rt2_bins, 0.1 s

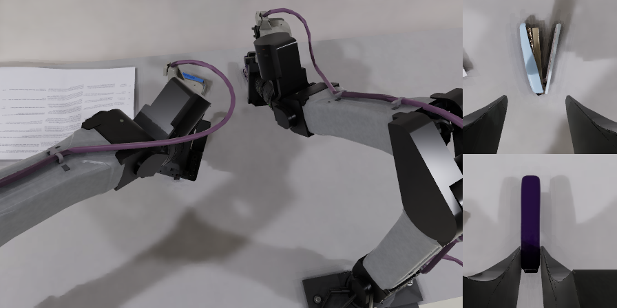R 435 -195 44, 79 2 -62, -1 -100 -4, 18. L 279 -6 69, 45 -24 -86, -43 -90 3, 62. Camera 7 -7 715, 38 -15 -91, -18 -98 8

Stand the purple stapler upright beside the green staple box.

0 128 128 125 128 124 128 255 128 128 128 128 128 128 72
